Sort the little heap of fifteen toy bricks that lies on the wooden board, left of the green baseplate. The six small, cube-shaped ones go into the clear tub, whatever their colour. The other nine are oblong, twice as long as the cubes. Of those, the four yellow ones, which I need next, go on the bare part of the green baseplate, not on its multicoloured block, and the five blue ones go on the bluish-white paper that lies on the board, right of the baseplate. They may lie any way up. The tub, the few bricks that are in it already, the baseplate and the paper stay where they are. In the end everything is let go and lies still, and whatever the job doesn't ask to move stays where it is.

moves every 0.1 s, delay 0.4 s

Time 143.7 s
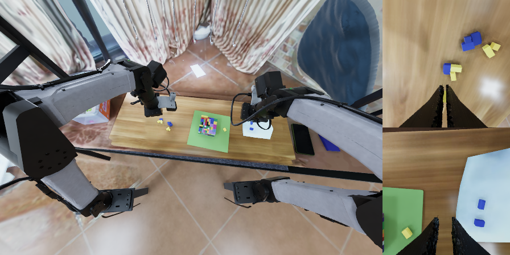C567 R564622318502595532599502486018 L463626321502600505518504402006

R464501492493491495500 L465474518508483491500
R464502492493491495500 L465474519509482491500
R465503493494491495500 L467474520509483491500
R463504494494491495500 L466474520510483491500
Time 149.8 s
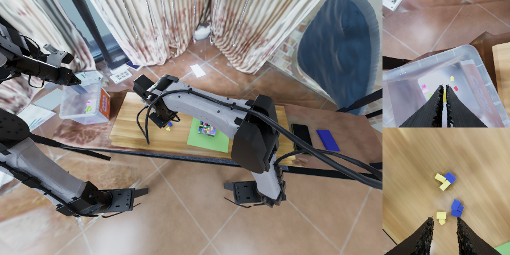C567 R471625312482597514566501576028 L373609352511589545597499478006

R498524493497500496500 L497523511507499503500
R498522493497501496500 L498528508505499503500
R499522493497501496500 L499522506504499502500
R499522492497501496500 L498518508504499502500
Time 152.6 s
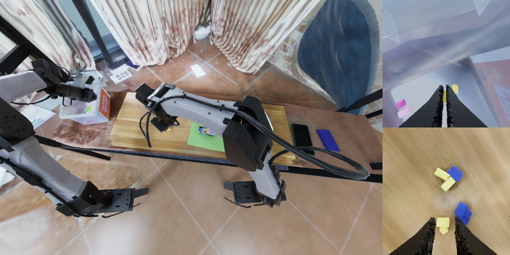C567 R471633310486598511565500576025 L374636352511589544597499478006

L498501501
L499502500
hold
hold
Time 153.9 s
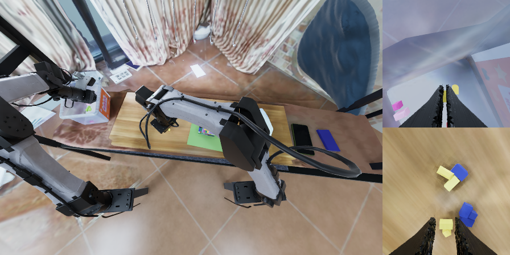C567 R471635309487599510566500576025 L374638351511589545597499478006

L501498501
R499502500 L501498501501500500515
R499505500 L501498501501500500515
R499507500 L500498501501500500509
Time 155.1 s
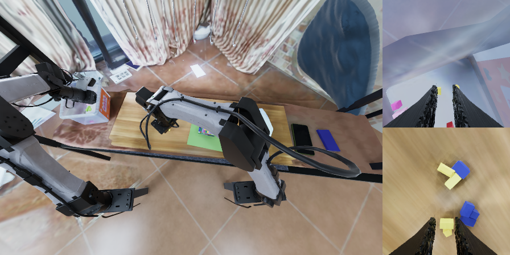C567 R471636309488599510565500576025 L374639351510589544598500479020

R498506502 L500496501
R498506501 L500496501
R499506501 L500496501
R499506501 L500496501
R500506501 L500496501
R499505501 L500496501
R500506501 L500496501
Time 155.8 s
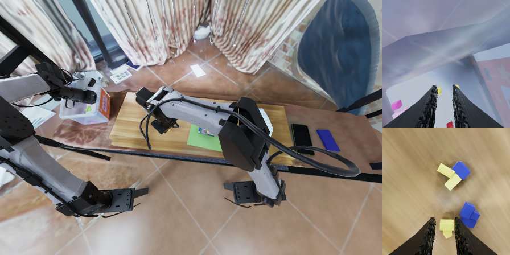C567 R471636309488599510565500576025 L374639351510589544598500479020

R500505501 L500496501
R500505501 L500497501
R500505501 L500497501
R499505501 L500497501
R500505501 L500497501
R499505501 L500497501
R500505501 L500497501
R500505501 L500497501
R500504501 L500497501
R500504501 L500497501
R500504500 L500497501
R500506500 L500497501
R500508500499500499500 L500497501
R500507500 L500497501
R500505501 L500497501
R499500501 L500497501
R498497502501500501500 L500498501
R498497502 L500498501
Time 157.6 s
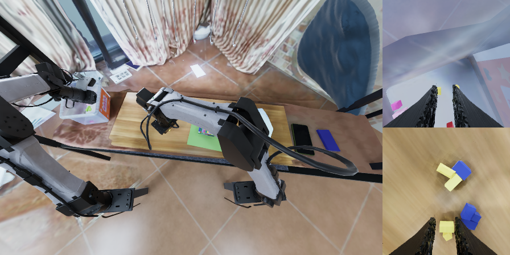C567 R471637309488599510565500576025 L374639351510589544598500479020

R498497502
R498497502
R498497502
R498497502
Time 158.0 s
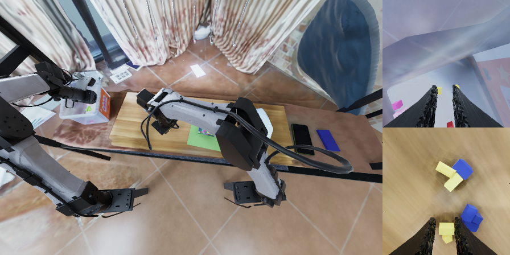C567 R472638309489599510565500576025 L374638351510589545598500479020

R498497501
R498497502
R498497501
R498497502
R498497501
R498497502
R498497502
R498497501
R498497501
R498497502
R498497502
R498497501
R498497501
R498497501
R498497502
R498497502
R498497501
R498497501
R498497502
R498497501
R498497502
R498497502
R498497501
R498497502
R498497502
R498497502
R498497501
R498497502
R498497502
R498497502
R498490501
R498483501
R500476500500500501506
R502470500501500501506
R508461496
R514452494
R509458497500500500500
R504464501
R501476502
R503484500
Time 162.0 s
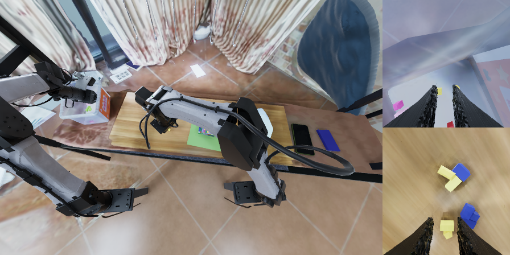C567 R471636309488599510565500576030 L374638352510589545598500479020

R503488501
R502490502
R500493503
R499495503
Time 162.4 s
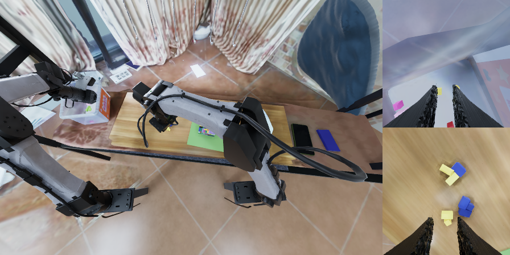C567 R471631309488599510565500576030 L374638352510589545598500479020

R500495503
R500495503
R501496502
R501496502
R501496502
R501496502
R501496502
R501496502
R501496502
R501496502
R501497501
R502499500
R503500499
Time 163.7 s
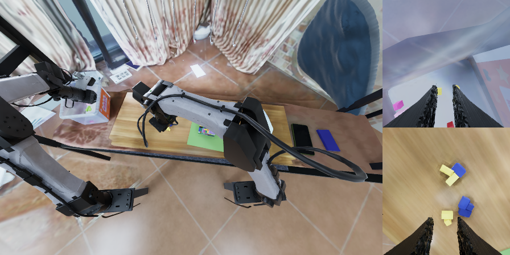C567 R471630309488599510565501576030 L374638352510589545598500479020

R503500499
R503500499
R503500499
R503500499
R502500499
R502500499
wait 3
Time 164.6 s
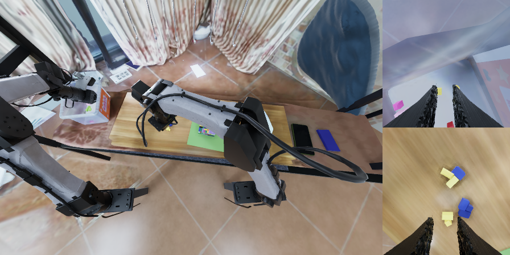C567 R470629309487599510565501576030 L374638352510589545598500479020

R507500503498502497495
R512500506496504495495
R516505508495506494495
R519511507494507493500
R519514504493507493500
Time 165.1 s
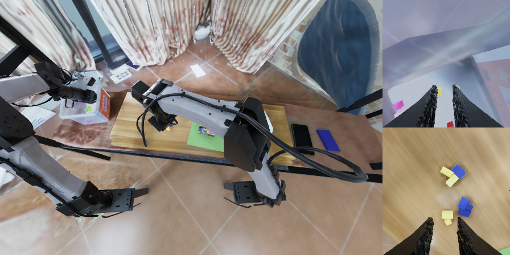C567 R471629309487599510565501576030 L374638352510589545598500479020

R515512502494506494500
R512509501495505495500
R509509500495506495500
R507510500494506495500
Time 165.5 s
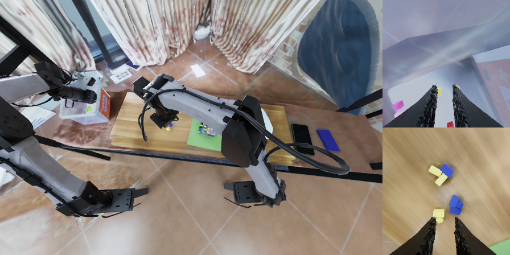C567 R473629312492599508568500573024 L374638352510589545598500479020

R507513499494507495500
R508511497494506495500
R508508497496505496500
R506504498497504498500
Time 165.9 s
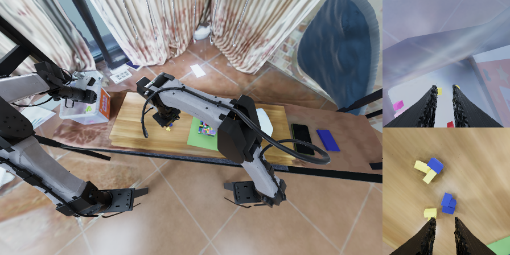C567 R475631313496600504570500571024 L374638352510589545598500479020

R506503498498503498500
R505503499498503498500
R506503499498503498500
R505503499498503499500
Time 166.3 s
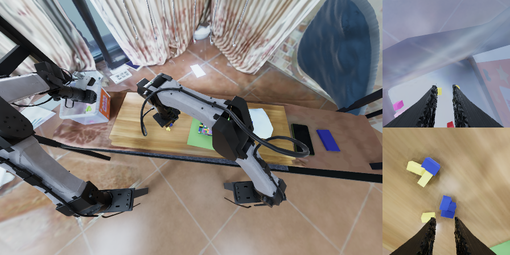C567 R476634313499600501573500569024 L374638352510589545598500479020

R505503499498503499500
R505503499498503499500
R506503499498503498500
R506503499498502498500
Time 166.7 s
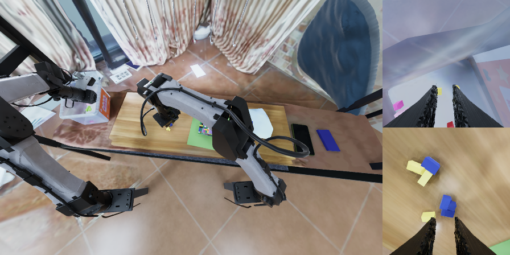C567 R476634312499600501573500568024 L374638352510589545598500479020

R505503499498502498500
R505503500498502499500
R505503500498502499500
R505504500498502499500
R505504500499502498500
R505504499499502498500
R505504499499502498500
R504504499498502499500
R504504499498502499500
R505504499498502499500
R505504499499502498500
R505504499499502498500
R505504499499502498500
R505504499498502498500
R505504499498502499500
R504504499
R504504499
R504504499
R504504499
R504504499
R504504499
R504504499
R504504499
R503503499
R503503498
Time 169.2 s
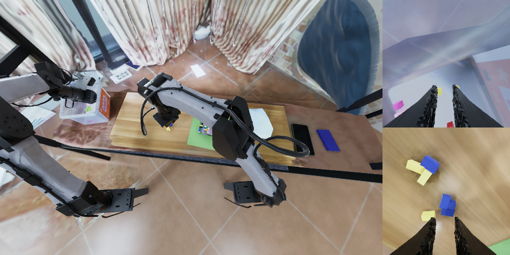C567 R476634312499600500573501568024 L374638352510589545598500479020

R502503498
R502503498
R502502499
R502502499
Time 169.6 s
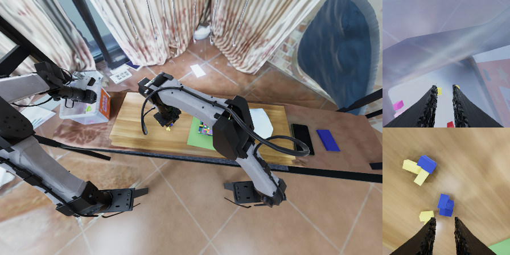C567 R477634313499600500574501567024 L374638352510589545598500479020

R502502499
R502502499
R502502499
R501502499
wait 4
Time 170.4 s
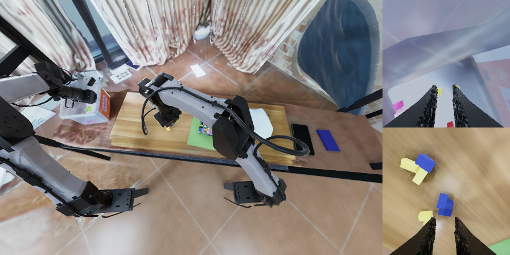C567 R477634313499600499574501567024 L374638352510589545598500479020

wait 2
R501503499
R501506500
R501508500
R499508501
R497508502
R495508504
R494505505503500503500
R493504506503500503500
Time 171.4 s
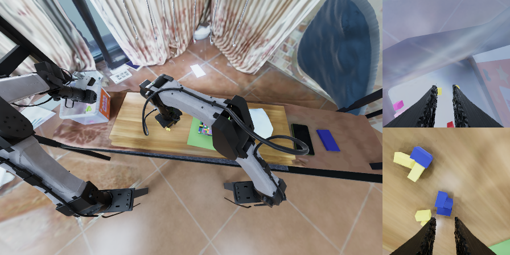C567 R478636312501600498574500567024 L374638352510589545598500479020

R493502506503500503500
R492499506503500503500
R493499506503500503500
R493499506503500503500
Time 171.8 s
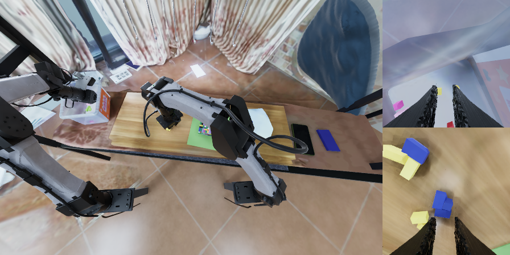C567 R479638311503600497574500567024 L374638352510589545598500479020

R493499506503500503500
R493499506503500503500
R493499506503500503500
R494499505503500502500
R495499504
R497499502
R497499501
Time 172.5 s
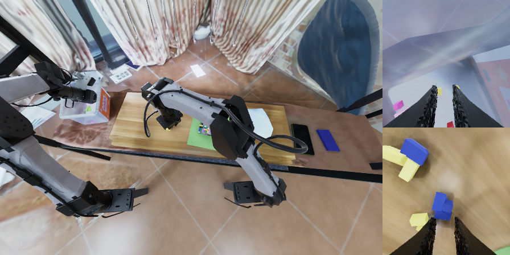C567 R479638311502600497574500567024 L374638352510589545598500479020

R497499501
R497499501
R497499501
R497499501
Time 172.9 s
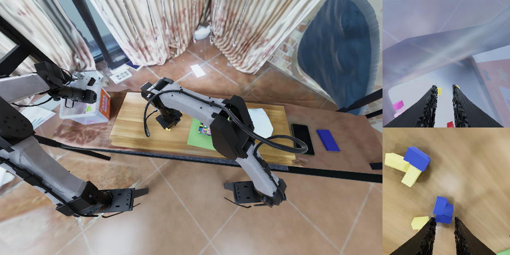C567 R478639312501600498575500567024 L374638352510589545598500479020

R497499501
R497499501
R497499501
R498498502
R498498502
R498498502
R498498502
R498498502
R498498502501500501495
R498498502501500501495
R499498501500500501495
R499498501500500501495
R499498500500500501495
R499498500500500501495
R499498500500500501495
R499498500500500500495
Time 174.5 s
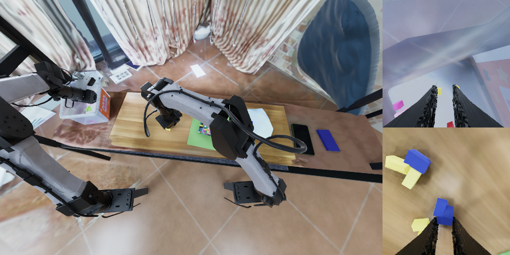C567 R478639312501600499575501567018 L374638352510589545598500479020

R499498500500500500495
R499492500500500500508 L500491500
R500486499 L500483500
R502473498 L500466500
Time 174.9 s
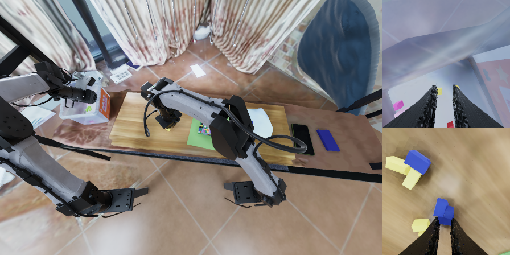C567 R478639312500600499575501567015 L374638352510589545598500479020

R506464496 L500453500
R526460495497499497500 L501438499
R545462494496499495500 L503431497
R560469493496499494500 L515444490496504500500
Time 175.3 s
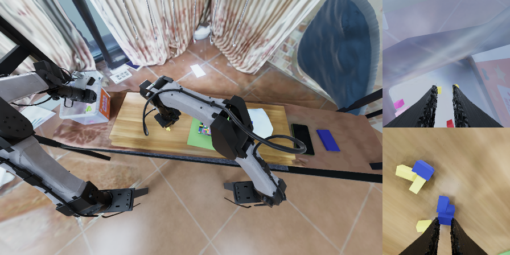C567 R476636314498600501575501567015 L374636352510589544598499479020

R560461498498498498500 L528462483493508500500
R552459500501497502500 L536479478490510501500
R545465501502495503500 L541495476489511502511
R543474500502494503500 L541500477490511504511
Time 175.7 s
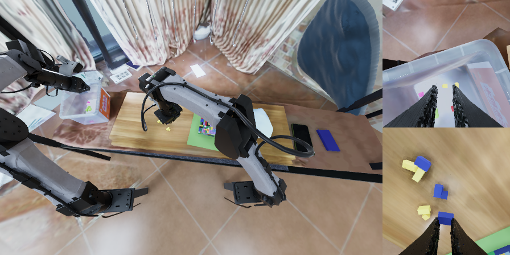C567 R481630314500600499576501565015 L372616354508587548598503479020

R542479501503494503500 L540503476492511506506
R529481501503495503500 L525508479493507505500
R528481503504495504500 L523511480492507506500
R531482503504494504500 L523513481492507507500
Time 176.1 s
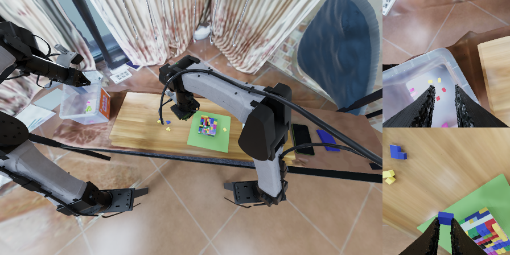C567 R498623315502600496577500564015 L384607351513589543595501469028

R541484501503495503500 L530515477491509507500
R531483503504495503500 L523512481493507506500
R530483503504495504500 L524510482494508507500
R531485502504494503500 L523512481494508507500
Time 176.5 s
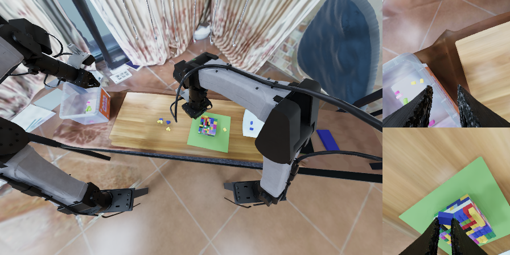C567 R508622316502600496577501564015 L396606347515591538592502460031

R539486500503494503500 L529515478492509508500
R530485501504495503500 L522513483494507507500
R531485501504495503500 L522514483494507507500
R532486501504494503500 L522516481493507508500
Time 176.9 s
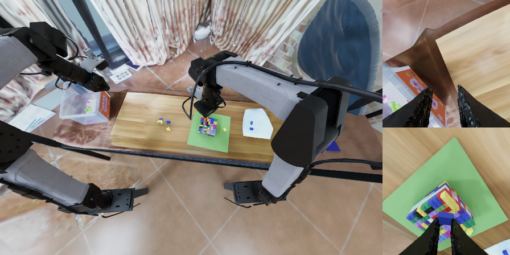C567 R519621318502600496577501564015 L406607344516593534588502452031

R540487499503494502500 L527517479493508508500
R531487499503495502500 L520515483494506507500
R531488500504495502500 L520515482494506507500
R532491499504494502500 L520515482494506508500
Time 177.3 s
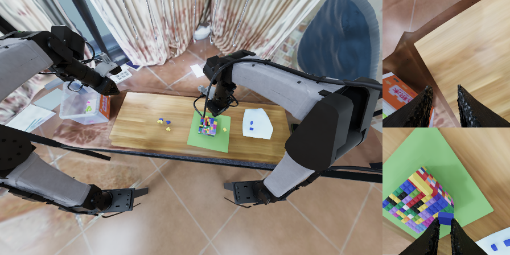C567 R530621319501600496577501564015 L418609340515595528582504443031

R539493498503494502500 L526518479493507508500
R530491499504495502500 L519515483494505507500
R529492500504494502500 L519516482494504507500
R530494499504493502500 L519517482493504508500
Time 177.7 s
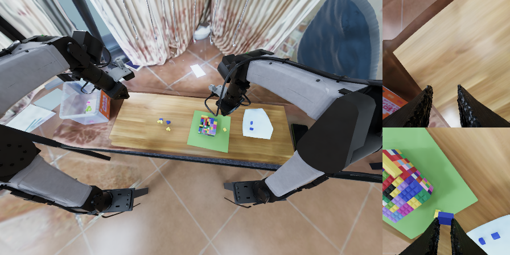C567 R541621320501600496577502564015 L429611336515596523575504434031

R537496499504493502500 L524521479492505509500
R529494499504495502500 L518519481493504508500
R528496500504494502500 L518522481492504508500
R529497500504493502500 L518525481491504509500
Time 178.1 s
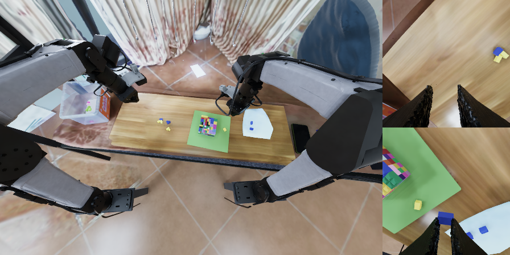C567 R552622321501600496577502564015 L440613333514597520568505427031

R535500499504493502500 L523528479490505510500
R528498498504495501500 L516528483490503509500
R524499499504494501500 L517530485490504510500
R522500499503493501500 L518529487491504510500
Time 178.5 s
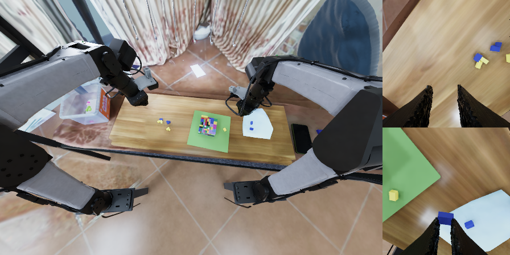C567 R562624322500600496577503564015 L450613330514597518561506421031

R527502499503493501500 L525529486492505511500
R521501498502495501500 L518526488493504509500
R517504497501495501500 L515527488492504510500
R512505497501494501500 L509527490492504510500
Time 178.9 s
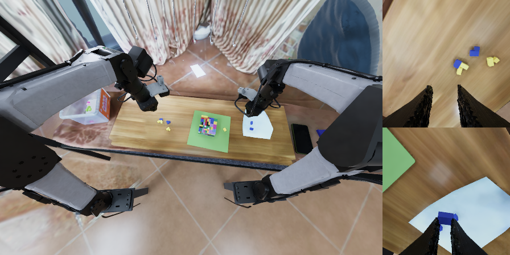C567 R573626322500600497576502565015 L460617324511599511554504416031

R512507496500495501500 L509528492492504511500
R512509495499496501500 L508529489492504511500
R508507494499496501500 L503526490493503510500
R503506494499496501500 L498524491494500509500
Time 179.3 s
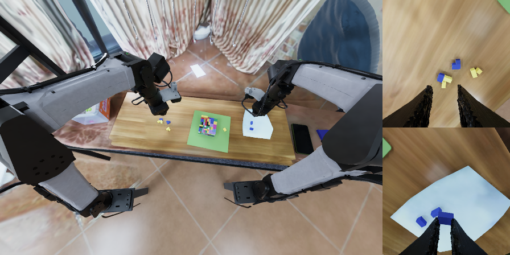C567 R580627324500600499576501566015 L470620321509599508546503411031

R500504494499496501500 L496523494495499508500
R500503494499496501500 L496524495496498508500
R499503493498497501500 L498525495496498508500
R499503493498497501500 L499526495496498508500
